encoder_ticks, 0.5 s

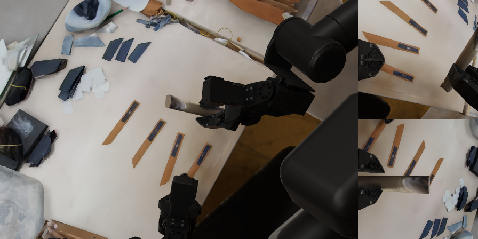R joints -61 -48 94 -132 -95 36 -50, 314 -6 93, 38 40 -84, 74 -67 1, 24. L joints -56 74 -118 -138 54 15 32, 225 117 34, 44 -48 -76, -74 -67 -1, 0. Camera 147 192 1205, 16 -13 -98, -62 -79 0
1351,1499,3113,548,970,2453,1474,24,1415,2893,707,483,2667,2216,2413,0

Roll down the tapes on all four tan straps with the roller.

1575,1467,3178,510,1400,2215,1513,0,1419,2891,704,488,2663,2212,2414,0
